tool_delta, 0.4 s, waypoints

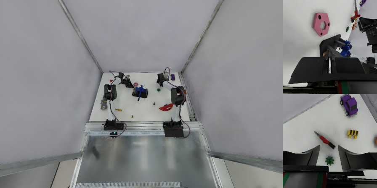R 242 891 662, 34 64 69, 88 6 -48, 67. L -123 915 616, 79 59 13, 60 -80 2, 0. Camera 970, -2 87 49, 100 2 0

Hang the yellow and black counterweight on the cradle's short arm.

R516556512494497504501 L500500500500500500501
